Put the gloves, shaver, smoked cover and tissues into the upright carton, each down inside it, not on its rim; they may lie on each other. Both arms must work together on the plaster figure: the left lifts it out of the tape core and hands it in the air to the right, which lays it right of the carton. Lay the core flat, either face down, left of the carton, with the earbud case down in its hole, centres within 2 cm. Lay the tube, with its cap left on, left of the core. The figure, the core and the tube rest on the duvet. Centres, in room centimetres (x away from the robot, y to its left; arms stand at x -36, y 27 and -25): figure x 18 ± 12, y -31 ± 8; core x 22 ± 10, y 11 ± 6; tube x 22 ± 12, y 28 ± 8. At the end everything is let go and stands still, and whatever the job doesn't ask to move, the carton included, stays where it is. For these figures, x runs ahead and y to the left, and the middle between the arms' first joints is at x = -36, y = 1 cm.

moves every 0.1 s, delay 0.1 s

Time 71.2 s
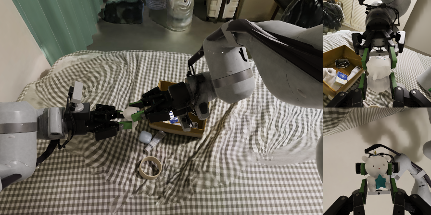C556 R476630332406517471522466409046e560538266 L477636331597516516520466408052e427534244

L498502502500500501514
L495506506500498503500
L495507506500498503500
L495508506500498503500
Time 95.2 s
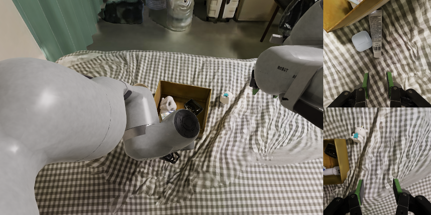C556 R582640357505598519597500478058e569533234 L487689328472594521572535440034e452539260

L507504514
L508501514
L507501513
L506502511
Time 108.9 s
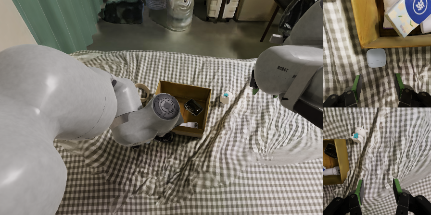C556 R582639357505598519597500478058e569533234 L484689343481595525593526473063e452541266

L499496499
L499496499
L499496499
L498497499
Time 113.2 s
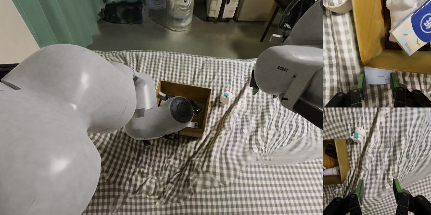C556 R582639357505598519597500478058e569533234 L485687351471590532590537478048e457544269

L490480482
L491490483496500501490
L492492485496500501490
L494491489
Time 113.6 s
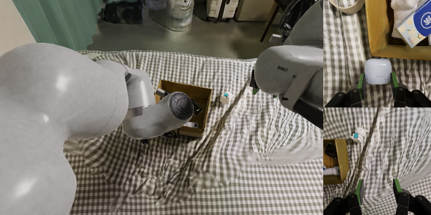C556 R582639357505598519597500478058e569533234 L484685348470591530590537478048e454541264

L495490494
L497492497
L498495499
hold
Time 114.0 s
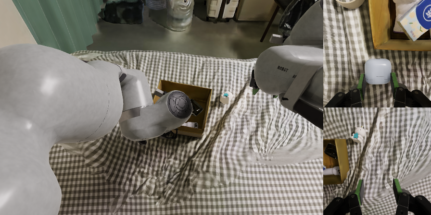C556 R582639357505598519597500478058e569533234 L482682346470591529590537477048e453540262

L501502501
L502503501
L502503501
L502503502
L501503502
L501503502
L501503502
L501503502
L501503502
L501502502
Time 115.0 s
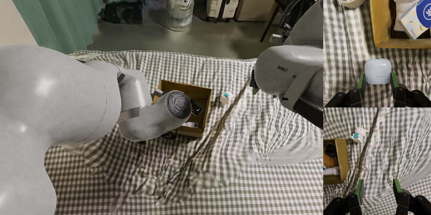C556 R582639357505598519597500478058e569533234 L482682346470591529590537477048e452539262

L502501503
L502500503
L502500502
L501500501
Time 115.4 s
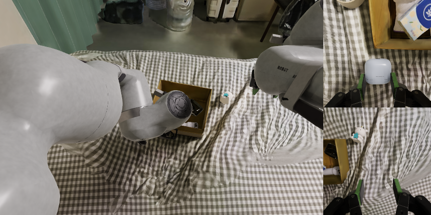C556 R582639357505598519597500478058e569533234 L482682346470591529590537477048e453540262

hold
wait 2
L489489505502491498490
L478479510503483497490
L463465525506469495490
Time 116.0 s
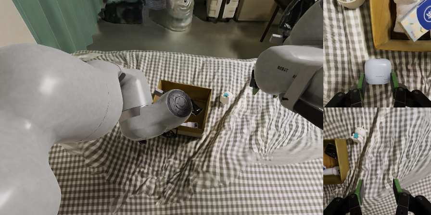C556 R582639357505598519597500478058e569533234 L481682347470591528592536482048e452540262

L453453536508459494490
L460454554509452493490
L472461567510449492490
L486473577510449492490
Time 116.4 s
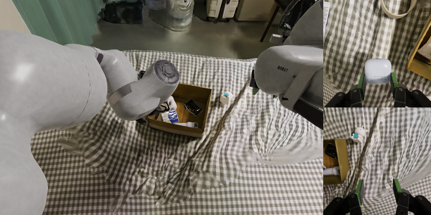C556 R582639357505598519597500478058e569533234 L469667363466592518590527533048e451541265

L496485584509449493490
L504503582507453494490
L509514579506456495490
L515529565505468497490
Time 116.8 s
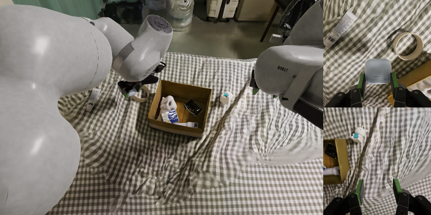C556 R582639357505598519597500478058e569533234 L469664382467594510570517570048e454547275

L520537552503477499490
L521541538502485500490
L521539528501488501490
L515533519501492501490
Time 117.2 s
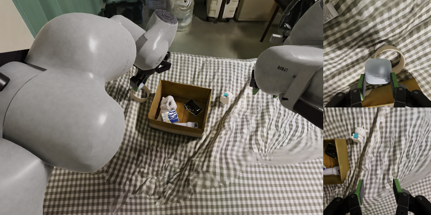C556 R582639357505598519597500478058e569533234 L475677394468595506555513582048e461560288

L509526512501495501490
L503514508501497501490
L499505506
L498498505
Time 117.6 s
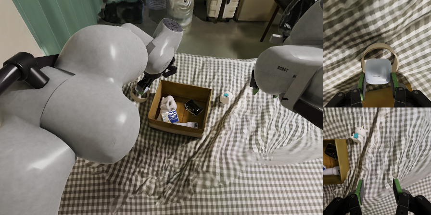C556 R582639357505598519597500478058e569533234 L478684396467594505553514584048e464566293

L497496504
L497496503
L497497502
L496498502
